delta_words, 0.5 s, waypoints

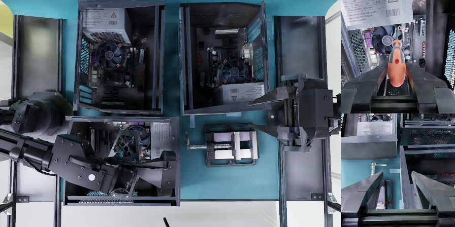R 199 473 20, -71 70 -1, -1 1 100, 42. L -92 575 -92, 6 100 0, -11 1 -99, 22. Camera 830, 2 100 5, 100 -2 0

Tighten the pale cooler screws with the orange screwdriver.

R right 0 tipaway 0 open 1 L left 1 down 4 near 5 tipnear 1 tipright 1 close 22
